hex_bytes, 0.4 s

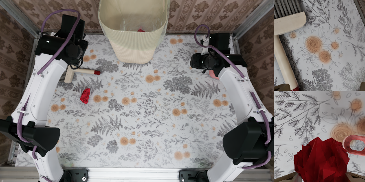R 295 653 318, 4 89 46, 100 -1 -6, 35. L -259 576 326, -27 85 46, 42 -32 85, 57. Camera 750, 0 97 25, 100 0 0

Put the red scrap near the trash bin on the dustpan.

7EDC88845721804969FFF7986FBA9A9A2747630683
